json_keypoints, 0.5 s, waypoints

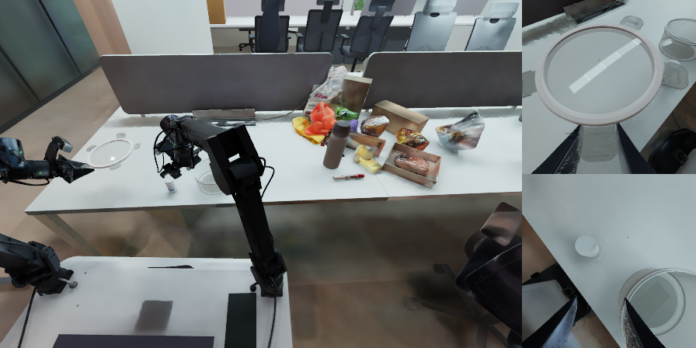R 337 12 121, 23 33 -91, 82 -57 0, 47. L 326 335 151, 67 -50 -55, -59 -81 0, 33. Camera -218 -275 652, 72 0 -69, 1 -100 0
{"right": {"points": [308.9, -28.1, 230.7, 309.3, 31.0, 121.0, 364.6, -7.4, 121.1]}, "left": {"points": [245.0, 394.8, 216.7, 309.8, 313.8, 150.9, 341.5, 356.9, 150.7]}}

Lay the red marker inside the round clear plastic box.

{"right": {"points": [310.7, -207.5, 226.5, 313.5, -162.4, 110.2, 374.6, -191.2, 120.6]}, "left": {"points": [245.0, 394.8, 216.7, 313.6, 319.0, 150.8, 337.6, 351.5, 150.7]}}
